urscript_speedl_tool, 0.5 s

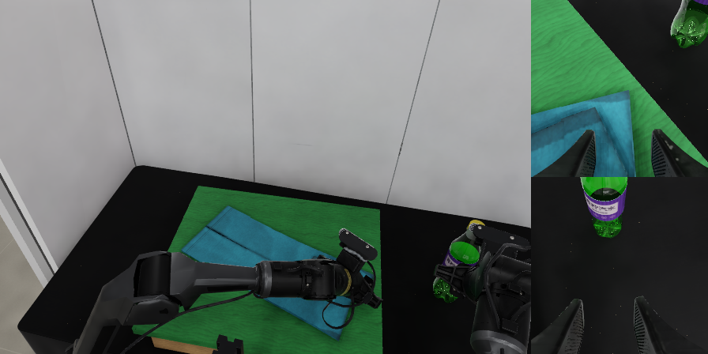R 361 622 423, 26 82 50, 89 0 -45, 35. L 194 731 516, 50 71 49, 70 1 -72, 37. Camera 877, 0 66 76, 100 0 0

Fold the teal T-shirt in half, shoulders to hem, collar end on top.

speedl(in_tool([-0.002, 0.000, 0.001, -0.01, 0.00, 0.01]), a=5) # right
rq_move(163) # right
speedl(in_tool([0.000, 0.000, 0.000, 0.00, 0.00, 0.00]), a=5) # left
rq_move(164) # left
